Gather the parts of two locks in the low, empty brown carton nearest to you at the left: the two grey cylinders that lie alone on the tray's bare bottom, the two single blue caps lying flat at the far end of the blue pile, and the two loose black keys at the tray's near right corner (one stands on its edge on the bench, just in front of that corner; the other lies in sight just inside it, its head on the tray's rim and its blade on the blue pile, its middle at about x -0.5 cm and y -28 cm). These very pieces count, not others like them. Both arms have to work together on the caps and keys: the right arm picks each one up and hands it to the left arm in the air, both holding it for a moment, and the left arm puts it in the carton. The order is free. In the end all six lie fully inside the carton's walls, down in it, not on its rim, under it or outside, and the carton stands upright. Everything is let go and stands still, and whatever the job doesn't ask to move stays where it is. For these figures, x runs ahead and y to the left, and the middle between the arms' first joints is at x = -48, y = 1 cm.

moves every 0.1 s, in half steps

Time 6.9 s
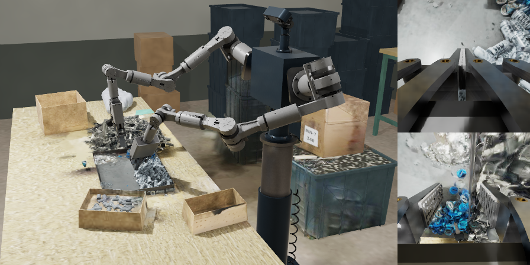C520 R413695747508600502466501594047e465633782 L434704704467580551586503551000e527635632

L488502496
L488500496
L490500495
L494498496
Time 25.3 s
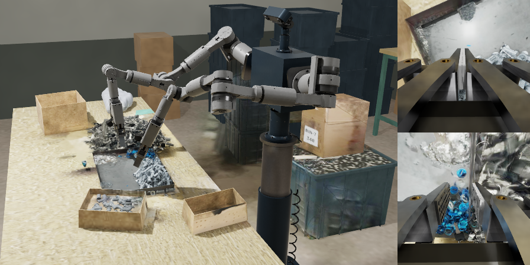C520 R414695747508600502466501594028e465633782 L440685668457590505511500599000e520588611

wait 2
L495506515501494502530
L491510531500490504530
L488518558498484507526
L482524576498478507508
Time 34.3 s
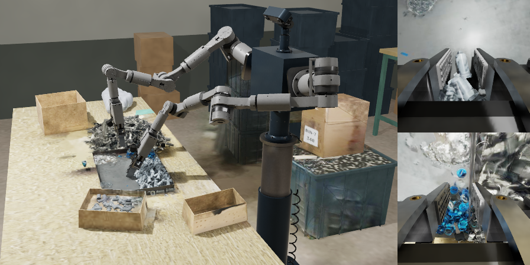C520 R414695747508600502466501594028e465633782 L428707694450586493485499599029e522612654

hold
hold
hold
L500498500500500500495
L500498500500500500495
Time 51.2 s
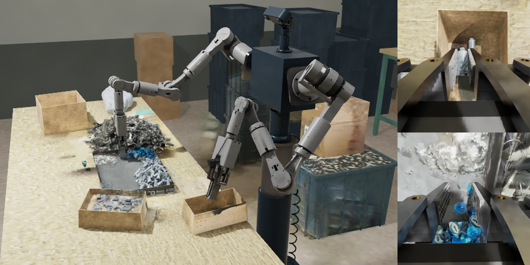C520 R414708743500600499466501594028e472644783 L512687606469590468456516588012e569666595

R500502496
R500502489
R500500485
R502500482
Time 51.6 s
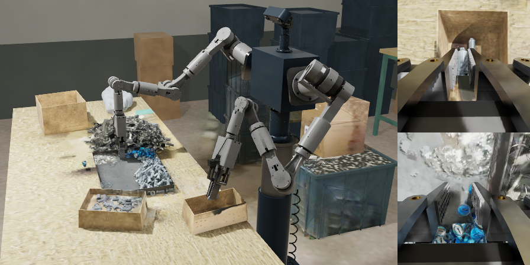C520 R413708740499600499466501594028e472643781 L512687606469590468456516588012e569666595

R502500482
R503492490
R501484497
R500484500
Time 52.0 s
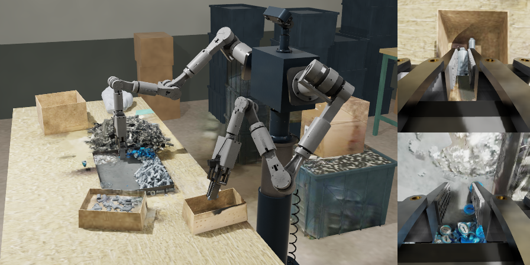C520 R414707739500600499465501594028e472642780 L512687606469590468456516588012e569666595

R498486501
R499492509500500496500
R501494519503500492500
R501498523505500490500
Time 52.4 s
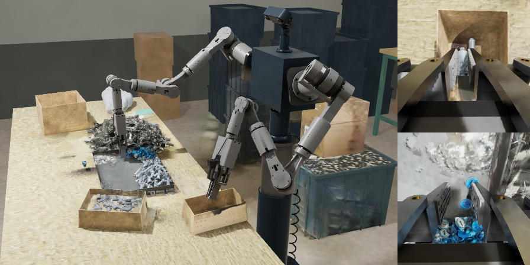C520 R415706741504600500465501594028e470640780 L512687606469590468456516588012e569666595

R500502522505500490500
R499502513502500493500
R499498503
hold
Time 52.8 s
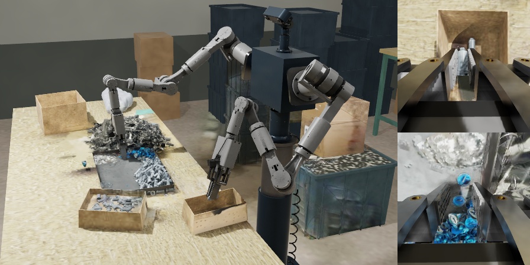C520 R415706744508600502466501594028e468637780 L512687606469590468456516588012e569666595

hold
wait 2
R498502501
R496504501503500501500
R497504503
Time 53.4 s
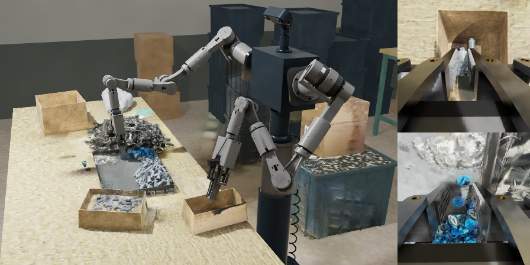C520 R414706744508600502465501594028e468636780 L512687606469590468456516588012e569666595

R496502501
hold
R500504500
R500504500
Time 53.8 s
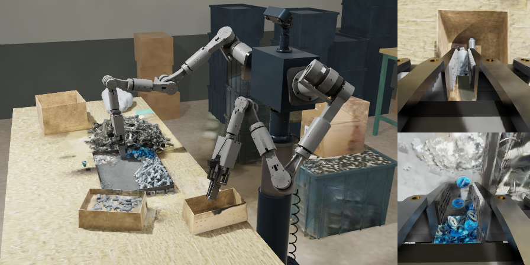C520 R414707744508600502465500594028e468636780 L512687606469590468456516588012e569666595

R500506500
R500506500
R500504500
R500504500
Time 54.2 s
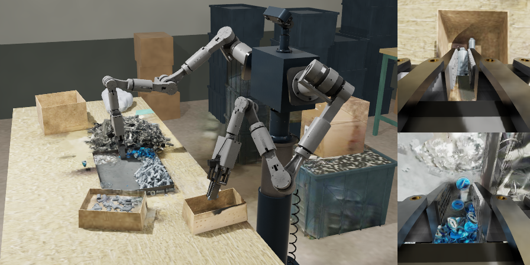C520 R414707744508600502466500594028e468636780 L512687606469590468456516588012e569666595

R500506500
R500506500
R500506500
R500504500
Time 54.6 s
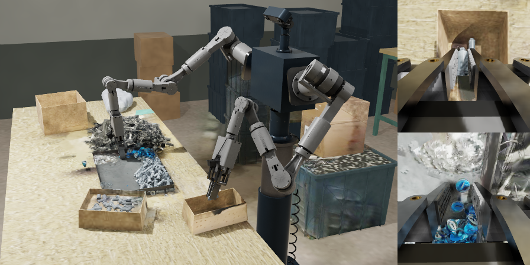C520 R413708744507600502466500594028e468636780 L512687606469590468456516588012e569666595

R500504500
R500506500
R500506500
R500506500
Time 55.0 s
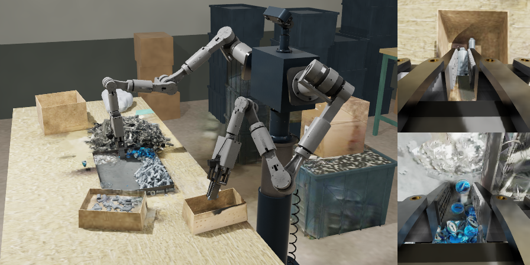C520 R413709744507600502466500594028e468636780 L512687606469590468456516588012e569666595

R500506500
R500500500
hold
hold
R500498500
R503496501
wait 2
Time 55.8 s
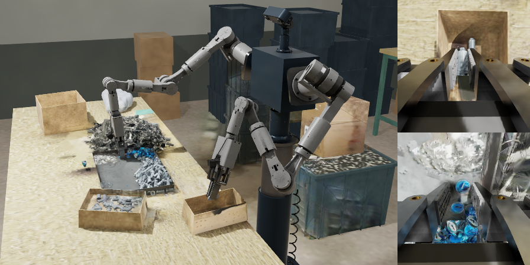C520 R413709744507600502466500594028e468636780 L512687606469590468456516588012e570666595

hold
hold
R498500501500500500495 L499516498
R500500500500500500495 L497532497
R500498500500500500494 L499552496
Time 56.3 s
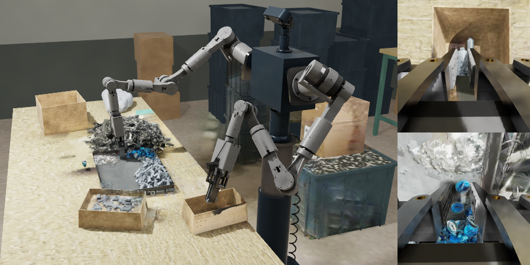C520 R413709744507600502466500594023e468636780 L510692606468590469455515588012e573667594

R500500500500500500494 L499566496
R500500500500500500495 L503564497e553526509
R500500500500500500494 L505554496e546524514
R500500500500500500494 L504540500
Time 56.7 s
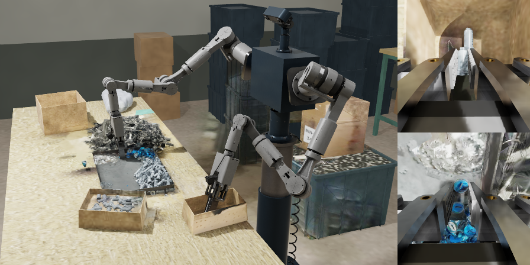C520 R413709744507600502466500594017e468636780 L510704606469590468456516588012e582671594

R500500500500500500495 L504526499
R500500500500500500495 L502512499500500500514
R500500500500500500507 L500502500500500500512
L500500500500500500509
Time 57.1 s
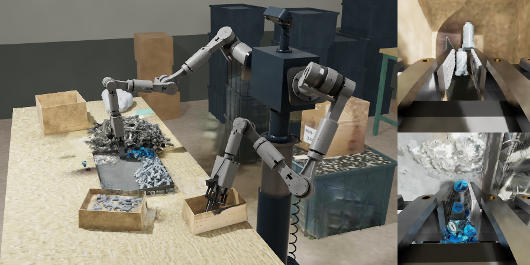C520 R413709744507600502466500594017e468636780 L510706606469590468456516588021e584672594

hold
hold
hold
hold
R500490500
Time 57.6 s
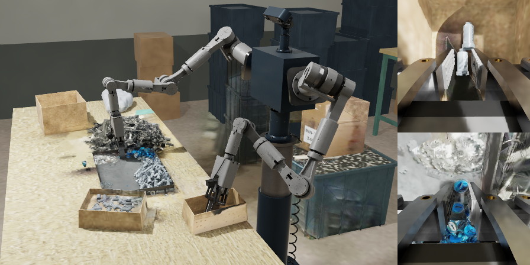C520 R414708744508600502466500594017e468636780 L510706606469590468456516588022e584672595

R500482500
R501464491496498501500 L500478500e489504517
R503450481493494505500 L500458500e475502523
R507438458487486510500 L494428507
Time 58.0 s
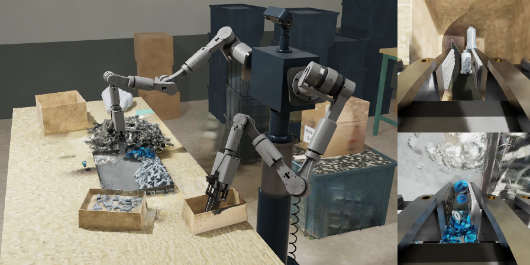C520 R414700741505600499462503593017e468637780 L511700605470590468456517588022e580672597

R513430439479478512500 L490406506
R519442417472470515500 L462416523509504507500
R520456404466466518500 L438434539516508509500
R525476398464466518500 L412460556525512509500
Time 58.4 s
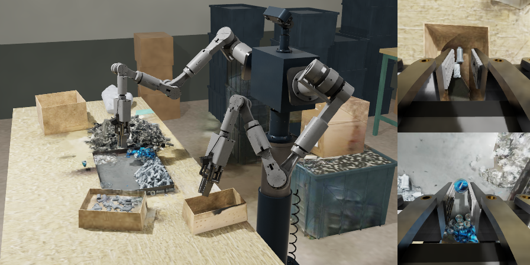C520 R418688722496597477441516579017e473643779 L502685612465591477459507591022e565667601

R526490395465466520500 L391480568530514512500e456486530
R530500396464464518500 L388488572531514509500e462488530
R530502396464462518500 L387488574531516509500
R531504398464464518500 L386484570532516511500
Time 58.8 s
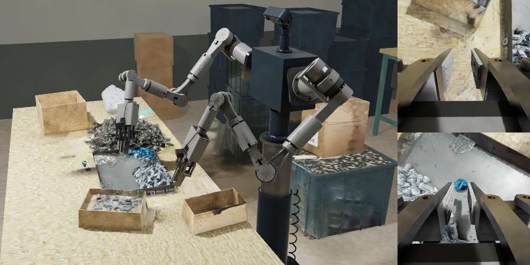C520 R423687700492586450419524554017e481651779 L478682627457590503471483594022e556663606

R531502398464464518500 L385482569532514511500
R529504403466466518500 L385480569531514509500
R527502406468468517500e512514508 L386480570531514509500
R522502425475474512500e502506510 L385478569532514511500e457462504
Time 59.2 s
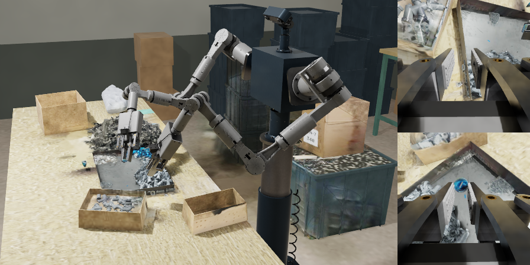C520 R429686678497570428406522525017e486656778 L453679642452582530484458589022e548658610

R518506446482480509500 L388478570531514509500e455456505
R508502471491490506500 L390480565530514510500
R503502492 L391480568530514510500
L422500565524510506500
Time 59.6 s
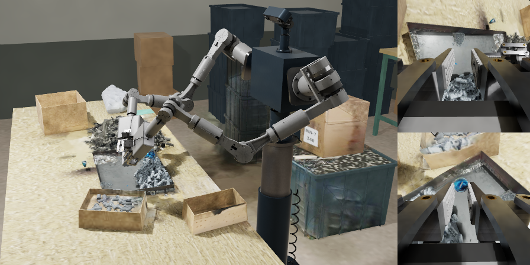C520 R431687673499565424404520518017e486656779 L430675656450570551497439579022e539649613

Re488498518 L449514563517508504500
Re486498520 L482528552510504503500
R500502504 L505534539
L506520521e507508497
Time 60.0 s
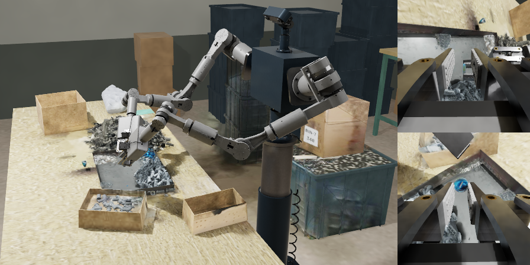C520 R430687674499566425404519518017e485656780 L427680666451565557500434575022e537649618

L502508506e502498489
L501504497
hold
hold
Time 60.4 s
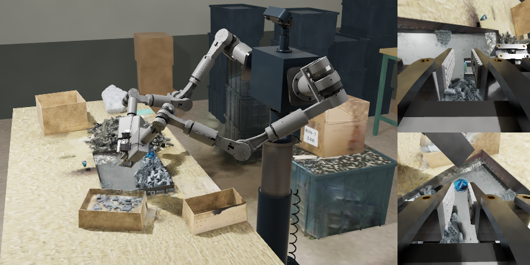C520 R431687673499566425404520518017e484656781 L427681667451566557500434575022e538649616

hold
hold
L502502506
L502506510
L504510516
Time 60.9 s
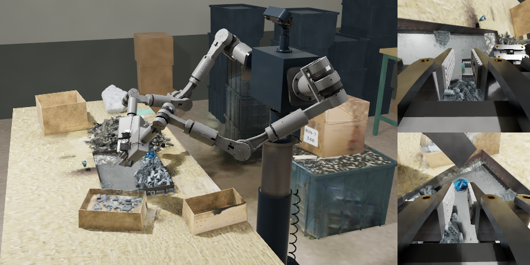C520 R431687673499566425404520518017e484656781 L427681668450565557500434575022e538650617

L505514519
L506516515e503502492
L505514513e503500486
L503512503497502499495
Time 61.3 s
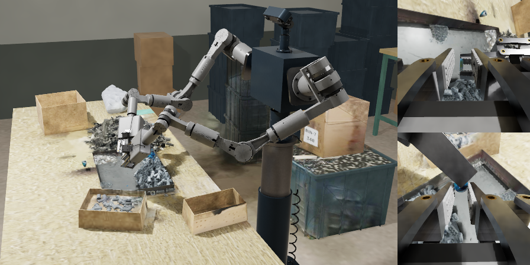C520 R431687673499566425404520518017e484656781 L428684671451566557500434575021e539651616

L501504502498502501495
L500502500500500500494
L501500502500500500494
L500500500500500500495
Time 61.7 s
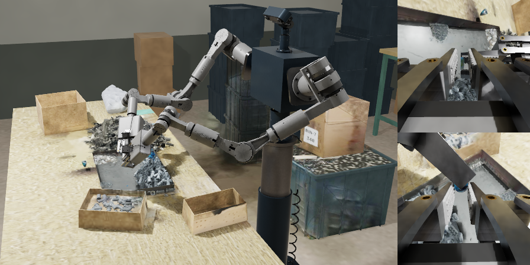C520 R431687673499566425404520518017e484656781 L428684671451566557500434575012e539651616

L500500500500500500495
L500500500500500500495
L500500500500500500495
hold
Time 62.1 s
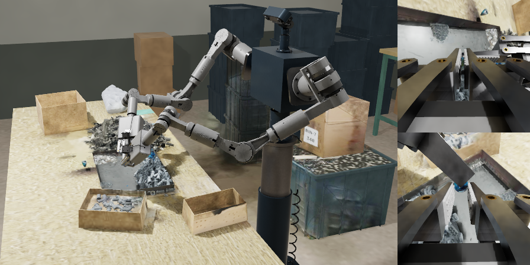C520 R431687673499566424404520518017e484656781 L428685671451566557500434575003e539651616

hold
hold
R500500500500500500514
R500500500500500500511
R500500500500500500508
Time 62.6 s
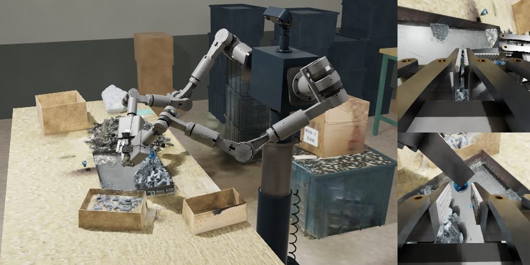C520 R431687673499566424404520518026e484656781 L428685671451566557500434576002e539651616

hold
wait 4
R498490511
R499480524
R498474539500510496500 L509492490
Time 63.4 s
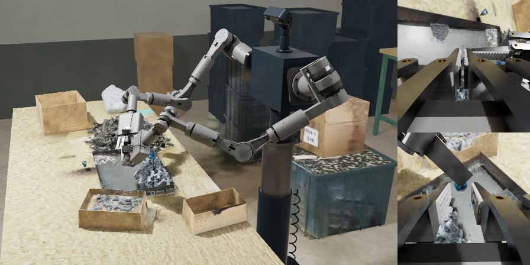C520 R431684676499565424404520519026e484657783 L428684671451566557500434576002e539651615

R496474551503518490500 L517484483
R493488554504532483500 L538484466499498496500e519508456
R491498555506544478500 L556486452497496493500e528512446
R493506552508548476500e520524518 L578496435493496488500
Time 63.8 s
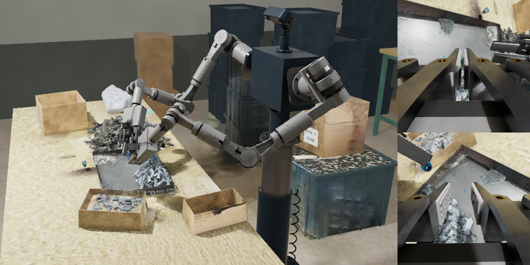C520 R429682688488569429417532545026e487661786 L438680663453568556496435576002e544653607

R491506549508550476500e516518513 L593502431493494483500
R493510552508550476500 L600508427493492483500
R493510552508552476500 L602512426493494483500
R493508548507552474500 L604514425493494481500
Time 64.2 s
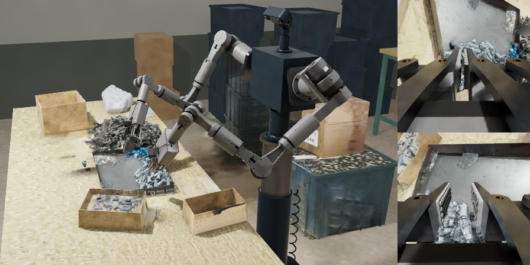C520 R427684700477577440448542575026e491664786 L460682649460577550484441579002e554657597

R493506548507552474500e502498493 L606512424493492481500
R493506548507552474500e492492497 L606510424493492481500
R490508551508550476500 L606512424493492481500e546512465
R491508549508550476500 L604512425493492481500e548512468
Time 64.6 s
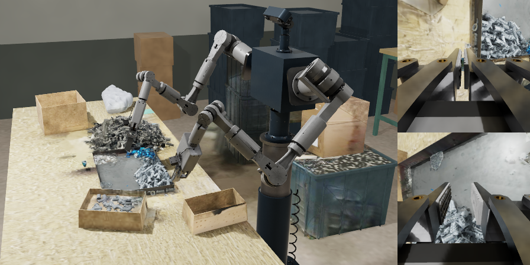C520 R425687711473585456491544590026e491663784 L482685633469585543472449581002e564660588

R492506546507552474500 L605510429493494481500
R492506546507552474500e479478489 L600510431493494481500
R493506548507552474500e473476496 L594510433493492483500
R491506553509550473500 L577508444495494487500
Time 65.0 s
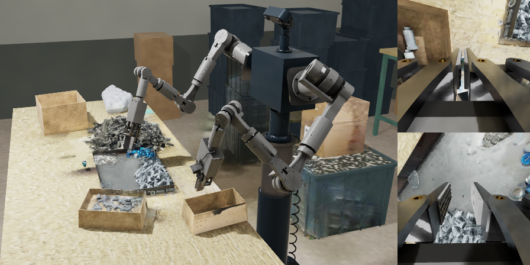C520 R424689722476593471535536586026e488659780 L503687619479590538462457582002e574660581

R491506549507552474500 L562506454496496489500
R492506546507552474500 L532504477498498494500
R495506547509550473500e471470492 L506500493e502504506
R493506548509552473500e467468498 Le497504508
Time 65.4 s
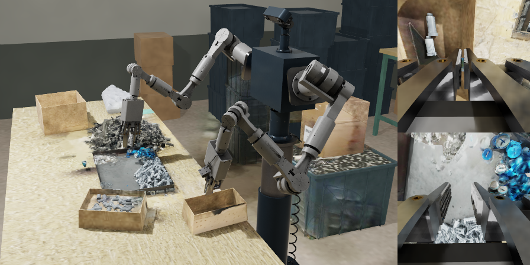C520 R423691732488598484572520566026e483653776 L509687615482592536459460582002e577660578

R490506551507552474500
R491514544506546476500
R494524539506542478500
R498544527505528485500
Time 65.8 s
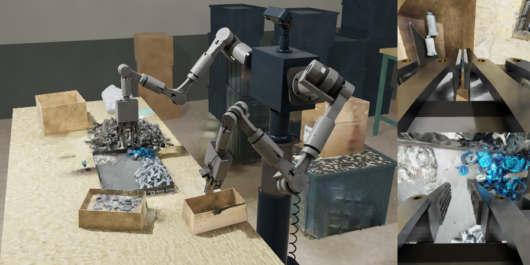C520 R421695741500600491592504540026e479648775 L509688615482592536459460582002e577660578

R498558516503516490500
R500556506500508496500
R503554503
R503530501e502512516
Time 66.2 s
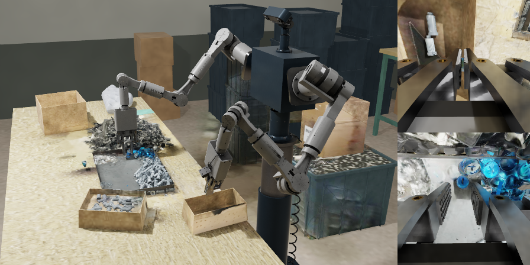C520 R421705743502600491594501534026e480650777 L509688615482592536459460582002e577660578

R503508501e496504512
hold
hold
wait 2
R497502499
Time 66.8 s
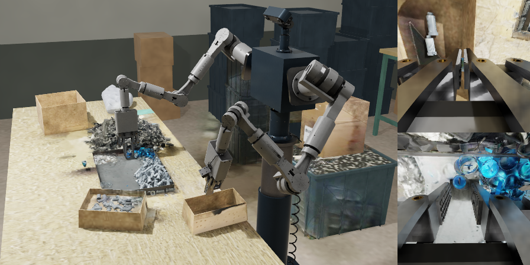C520 R422707743503600491594500535026e480651778 L509688615482592536459460582002e577660578

R497504499
R497504499
R497502499
R498502501
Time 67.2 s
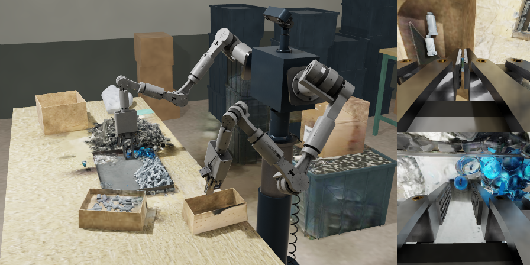C520 R421707743503600491594500534026e480651778 L509688615482592536459460582002e577660578

R498502501
R500504500
R500504500e494502513
R500506500e495502515
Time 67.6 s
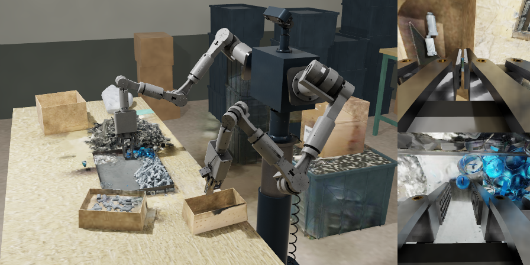C520 R421707742503600491594501535026e480651779 L509688615482592536459460582002e577660578

R499506503
R501506502
R500504500
R500504500
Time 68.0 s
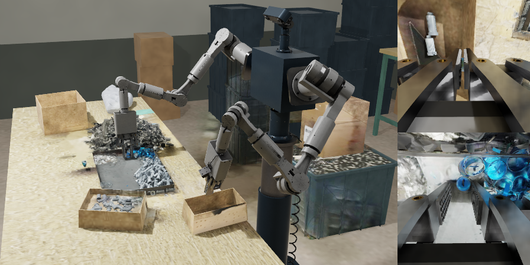C520 R421708742502600491594501535026e479651780 L509688615482592536459460582002e577660578

R500504500
R500506500
R500506500
R500504500
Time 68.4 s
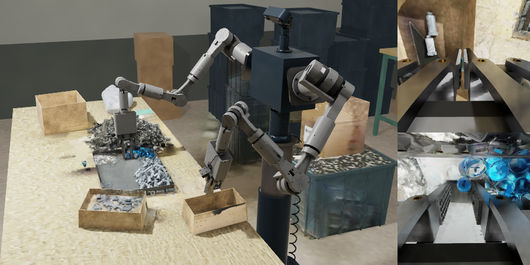C520 R420709742502600491594501534026e479651780 L509688615482592536459460582002e577660579

R500500500
R500500500
R500500500
R501498502
R501496502
hold
R500500500500500500495 L499518503
R500500500500500500495 L499534503
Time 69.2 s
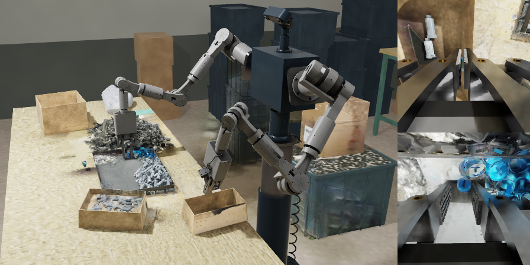C520 R420709743502600491594501534024e479651780 L508689615481591536459459582002e578661579

R502498499500500500495 L501554504
R502498499500500500494 L501568504
R500500500500500500495 L503566503
R500500500500500500494 L503556501
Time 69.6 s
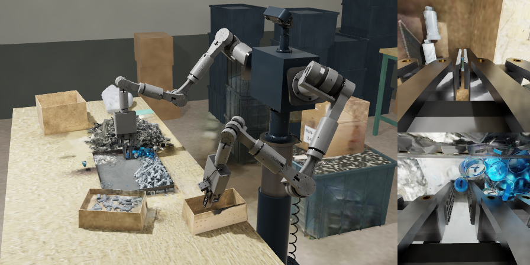C520 R420708743502600491594501534017e479651780 L508702615481591536459459582002e584665582

R500500500500500500494 L503538501
R500500500500500500495 L504524500
R500500500500500500495e495500510 L503512501499500498516
R500500500500500500507e495500510 L503504501499500498516
